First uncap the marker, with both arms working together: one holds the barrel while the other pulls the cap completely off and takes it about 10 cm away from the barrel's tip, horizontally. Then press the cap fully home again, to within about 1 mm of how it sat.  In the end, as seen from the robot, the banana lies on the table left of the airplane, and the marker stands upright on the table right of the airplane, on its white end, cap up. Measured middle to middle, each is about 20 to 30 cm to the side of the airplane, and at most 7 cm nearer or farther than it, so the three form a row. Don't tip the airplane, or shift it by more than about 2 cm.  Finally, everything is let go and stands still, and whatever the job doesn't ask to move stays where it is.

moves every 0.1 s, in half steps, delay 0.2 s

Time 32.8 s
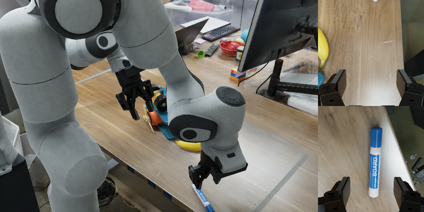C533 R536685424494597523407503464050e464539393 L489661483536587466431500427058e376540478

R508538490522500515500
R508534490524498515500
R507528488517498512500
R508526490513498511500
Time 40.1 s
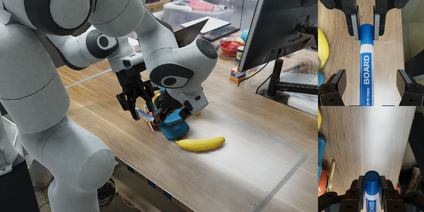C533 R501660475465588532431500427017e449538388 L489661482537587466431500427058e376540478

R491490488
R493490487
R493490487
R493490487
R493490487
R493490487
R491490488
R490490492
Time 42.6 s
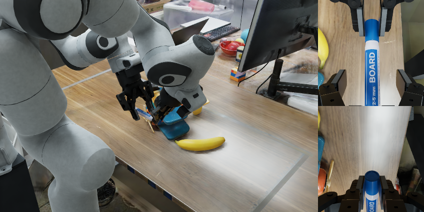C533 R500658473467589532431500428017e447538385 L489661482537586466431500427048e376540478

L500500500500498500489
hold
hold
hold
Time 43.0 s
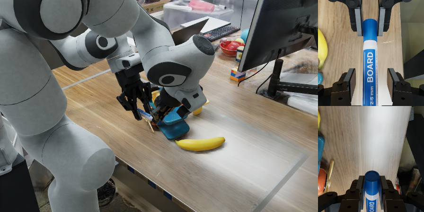C533 R500658473467589532431500428017e447538385 L488661482537586466432500427036e376540478

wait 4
L500500498500500500490
L500500498500500500490
L501500498500500500490
hold
hold
hold
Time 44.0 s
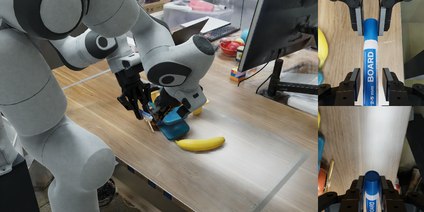C533 R500658473467589532431500428017e447538385 L488661482537586466432500427026e376540478

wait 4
L500500500500500500475
L500500500500500500475
L500500500500500500475
L500500500498500500484
L500500500498500500484
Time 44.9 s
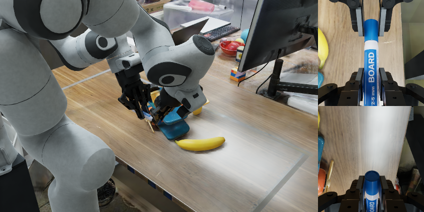C533 R500658473467589532431500427017e447538385 L489661482537586466432500427016e376540478

L500500500500500500484
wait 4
R507500494 L493500506
R514500488 L486500512
R520500483500500498490 L480500517
R527502477 L473500523
R534502471 L469500526
R539502465 L468500529
R547502459 L471502526
R556504453 L477502524
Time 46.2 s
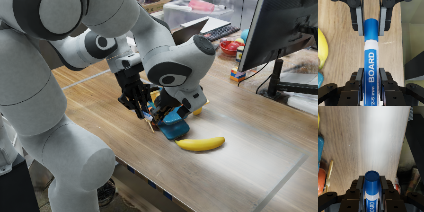C533 R500658472466589532431499428017e447538384 L488661482537586466432500427016e375540477

R563502449 L489502513
R562500449502496501490 L506500499
R561500448503494503490 L511500493
R560500450501494504490 L515500492
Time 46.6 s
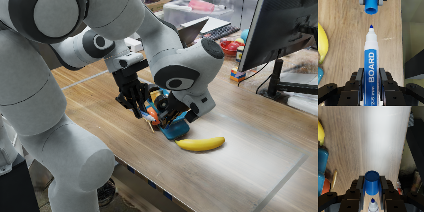C533 R507658465469589532429501429017e448538383 L486661483537586466433500426016e374539477

R555502455501494504490 L515500494
R547506465499494504490 L517500496
R541508473499492502490 L516500500
R536512479499492502490 L516500500
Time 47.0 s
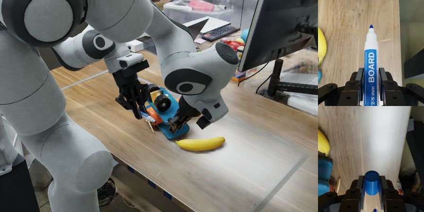C533 R514657458469589534429502430017e448538383 L487661482537587466432500427016e374539477

R532514482499492504490 L515500502
R532514482497492505490 L515500502
R532514480497494505490 L515500502
R532514482497494505490 L515500502
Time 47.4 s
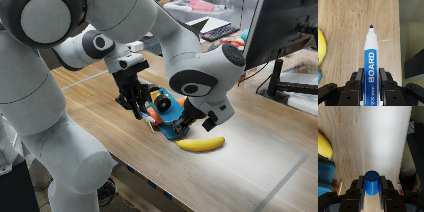C533 R517656455469589534429502429017e448538382 L487661482537587466432500427016e374539477

R531514482497492505490 L515500502
R527514485497492505490 L515500502
R524514488497492505490 L511504501
R520514491499492504490 L509506502
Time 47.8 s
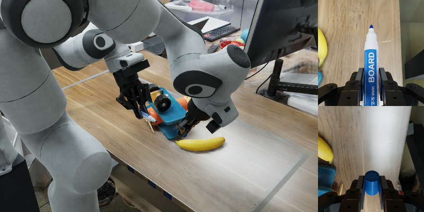C533 R519656454469589534429502430017e449538383 L488660482538586466432501427016e374539477

R517514494499494504490 L506510500
R517514494499494504490 L504510501
R515514494499494504490 L504510501
R515514494499494504490 L504510501
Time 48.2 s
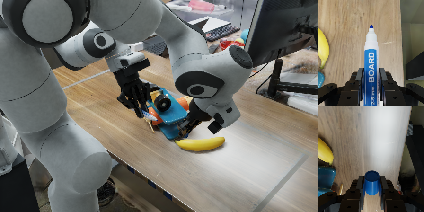C533 R520657453469589534429502429017e450538384 L488660482538586466432501427016e374540477

R515514494499494504490 L504510501
R515514494499494504490 L504510501
R515514494499494504490 L504508501
R516512496497494503490 L504506501
R512512499 L504504501
R505508503
R499504504
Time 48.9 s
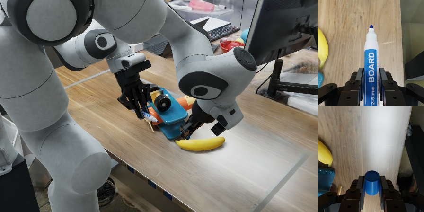C533 R522658452467589533431501428017e452538385 L488661482537586466432501427016e375540477

R497500505
R497498503
R497498503
R497500503
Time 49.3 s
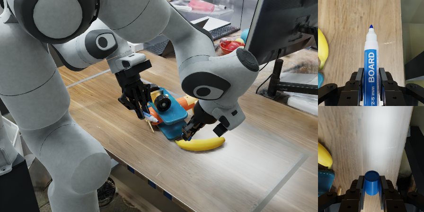C533 R522658452467589532431500428017e453538386 L489661482537586466432500427016e376540478

R497500503
R497500503
R497500503
R497500503
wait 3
R478500520
R456500540
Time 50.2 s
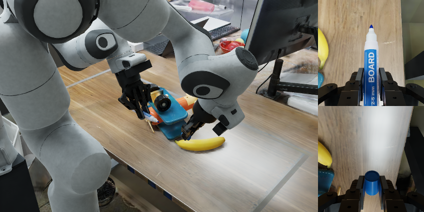C533 R522658453467589532432500427017e453538387 L489661482537586466432501427016e376540478

R439500554
R439500552
R440500550504506501490
R449498544506508499490
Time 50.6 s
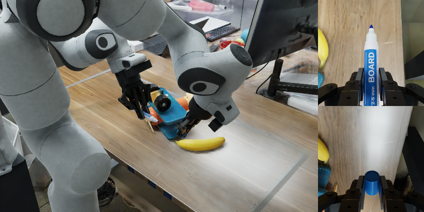C533 R516659458465589528434498425017e452538388 L489661482537586466432501427016e376540478

R455496536505510497490
R460494531505510497490
R464492528505510497490
R469490522507510496490
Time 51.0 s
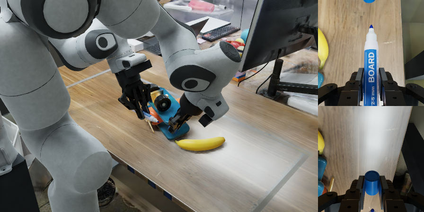C533 R511660463464589528434497425017e452538389 L489661482537586466432501427016e376540478

R470490520507510496490
R469488518507510496490
R468488518505510497490
R466488519505510497490
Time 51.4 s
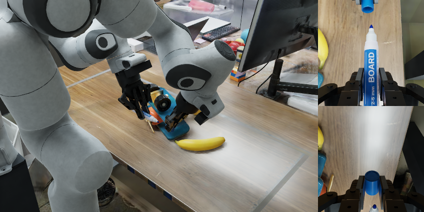C533 R509660465464589528434497425017e452538389 L489661482537586466432500427016e376540478

R471488516507510496490
R476488510507510496490
R479488507507510496490
R481486505507510496490
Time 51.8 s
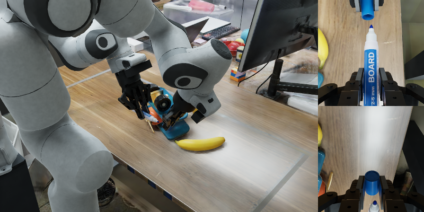C533 R507660467464589528434497425017e451538389 L489661482537586466432500427016e376540478

R481486505507510496490
R483486504507510496490
R483488504507510496490
R483488504505510497490
R483488504505508497490
R483488504505508497490
R483488504505508497490
R483488504505508497490
R483488504505508497490
R483488504507508496490
R486488503505506497490
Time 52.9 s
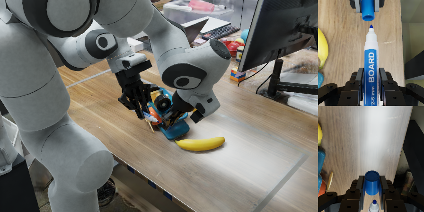C533 R507660468464589529433497426017e450538388 L489661482537586466432500427016e376540478

R494490500504504499490
R500494498
R502496500
hold
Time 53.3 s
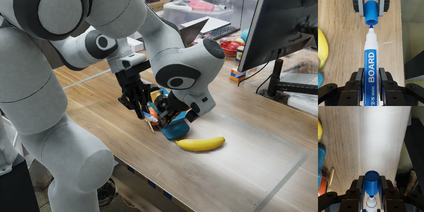C533 R505658468466589531432499427017e448538386 L489661482537586466432500427016e376540478

hold
R504498501
R504498501
hold
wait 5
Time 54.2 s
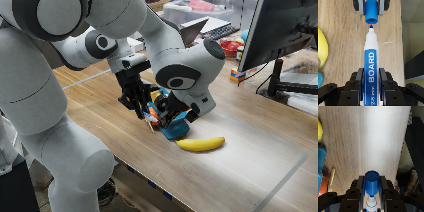C533 R505658468466589532431499427017e448538385 L489661482537586466432500427016e376540478

hold
R496498507
R490498511
R485498516
R482500517
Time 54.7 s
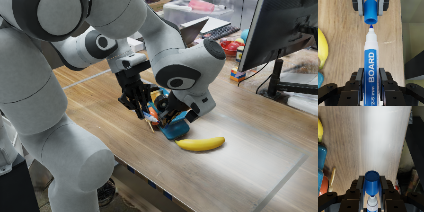C533 R505658468466588532431500427017e448538385 L489661482537586466432500427016e376540478

R480500519
R478500520
R478500520 L501500496
R478500520 L502500493
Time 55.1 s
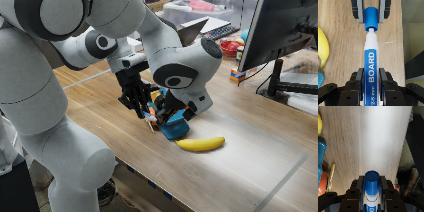C533 R502658471465588532432500427017e448538385 L489661482537586466432500427016e376540478

R476500520 L509500487
R474502521 L514500482
R469500526502500500490 L522500474498500499490
R460500531 L530500466
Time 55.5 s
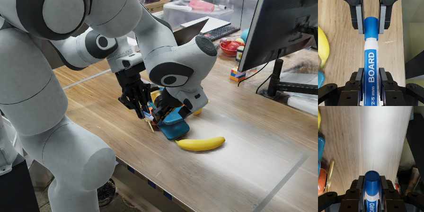C533 R500658473466588532431500427017e448538385 L489661483537587466432501427016e376540478

R455498536 L537498460
R450496539503498503490 L542496454
R453494536 L542494452
R453492535501498506490 L539492451
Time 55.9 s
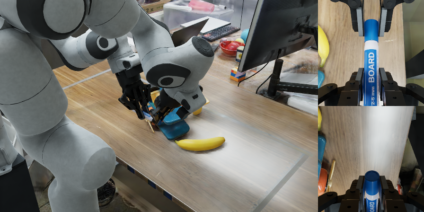C533 R500659474468589533431502428017e448538385 L489662483537587467432500427016e377540478

R461490526500496506490 L531490459
R468490520500496506490 L524490465
R473490515500496506490 L519490468
R476490512500496506490 L514490474
R481490507499496504490 L511490477
R486490503499496504490 L505490480
R492490500499496504490 L502490485
R495490495 L497490488
R495490495 L497490488
R495490497 L498490490
R495490497 L498490490
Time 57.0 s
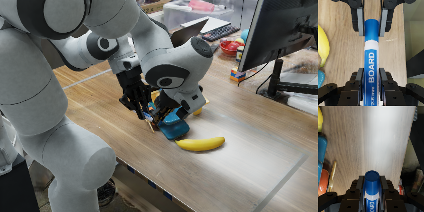C533 R500660474468589533430502428017e448538385 L489663483536587466432500427016e377540478

R495490497 L498490490
R495490497 L498490490
R495490497 L498490490
R496490499 L498490490
R496492499 L498492492
R496496501 L499494494
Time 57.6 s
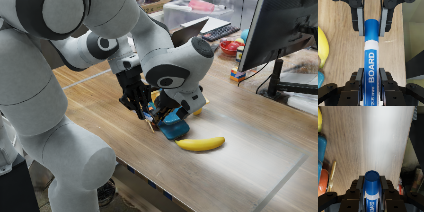C533 R500659473468589533430501428017e447538385 L489662483537586465432500427016e377540478

R496498501 L499496494
L499498494
L499498494
L499498494
L499498494
L499498496
L499500496
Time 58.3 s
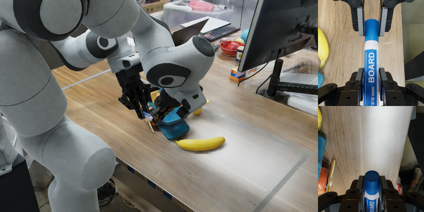C533 R500658473467588533431501428017e447538384 L489661482537586465432500427016e376540478

hold
R499502502
R499504502
R500502502
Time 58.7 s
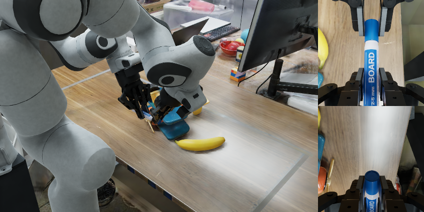C533 R499658473466588533431501427017e447538384 L488661482538586465432500426016e376540478

R500502502
R501502504
R501502504
R501502504 L501500498502500501540
R501502504 L502500500502500501540
